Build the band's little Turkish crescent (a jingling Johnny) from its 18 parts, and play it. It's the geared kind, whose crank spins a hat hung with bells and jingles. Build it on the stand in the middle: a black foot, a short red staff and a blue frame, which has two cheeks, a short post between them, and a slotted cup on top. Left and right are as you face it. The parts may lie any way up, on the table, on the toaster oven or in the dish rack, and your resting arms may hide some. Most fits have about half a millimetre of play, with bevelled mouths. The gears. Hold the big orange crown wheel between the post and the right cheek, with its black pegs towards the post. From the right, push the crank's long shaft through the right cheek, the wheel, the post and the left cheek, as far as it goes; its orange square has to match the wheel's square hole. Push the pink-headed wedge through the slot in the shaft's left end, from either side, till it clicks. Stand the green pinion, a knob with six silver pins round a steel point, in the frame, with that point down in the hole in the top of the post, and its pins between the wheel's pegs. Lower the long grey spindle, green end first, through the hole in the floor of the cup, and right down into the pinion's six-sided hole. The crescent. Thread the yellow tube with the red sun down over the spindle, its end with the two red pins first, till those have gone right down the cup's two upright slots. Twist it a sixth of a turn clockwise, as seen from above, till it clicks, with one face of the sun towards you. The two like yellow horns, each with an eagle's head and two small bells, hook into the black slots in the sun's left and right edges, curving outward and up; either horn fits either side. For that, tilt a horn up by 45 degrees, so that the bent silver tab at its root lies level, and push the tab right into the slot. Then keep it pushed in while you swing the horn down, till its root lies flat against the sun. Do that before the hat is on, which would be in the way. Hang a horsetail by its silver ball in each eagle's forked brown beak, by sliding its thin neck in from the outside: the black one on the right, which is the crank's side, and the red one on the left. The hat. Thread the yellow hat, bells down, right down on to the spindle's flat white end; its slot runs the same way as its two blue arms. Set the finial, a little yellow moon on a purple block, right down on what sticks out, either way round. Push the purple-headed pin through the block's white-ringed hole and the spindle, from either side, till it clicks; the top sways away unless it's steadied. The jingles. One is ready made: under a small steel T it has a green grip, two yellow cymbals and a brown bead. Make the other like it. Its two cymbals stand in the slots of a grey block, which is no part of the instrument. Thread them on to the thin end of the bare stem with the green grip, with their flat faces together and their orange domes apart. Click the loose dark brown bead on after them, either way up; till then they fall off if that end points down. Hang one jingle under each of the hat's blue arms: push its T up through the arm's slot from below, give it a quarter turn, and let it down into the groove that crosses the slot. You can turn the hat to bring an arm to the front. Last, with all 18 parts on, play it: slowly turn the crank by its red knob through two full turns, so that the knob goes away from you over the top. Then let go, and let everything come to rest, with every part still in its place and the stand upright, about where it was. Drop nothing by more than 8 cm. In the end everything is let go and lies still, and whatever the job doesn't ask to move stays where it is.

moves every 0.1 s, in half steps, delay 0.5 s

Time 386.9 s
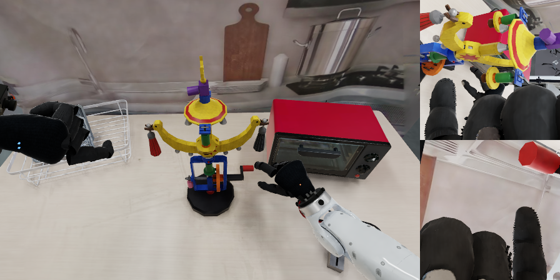C547 R535643349424557531515563424033e601602245 L444576323501564577599507493050e376545225

R498496516492504507500 L493504499
R498496516492504507500 L494504498500500497500
R499498517493506505500 L493506499
R499498512495504503500 L494506498
R499498507 L496502499
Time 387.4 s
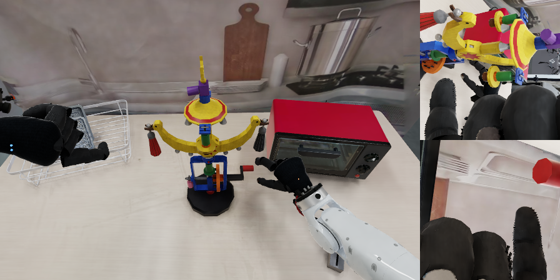C547 R536644353423556531507555417033e599603245 L442576323502565576600506492050e376545223

R500496503 L498502499
R500496503
R500496503
R499496502
hold
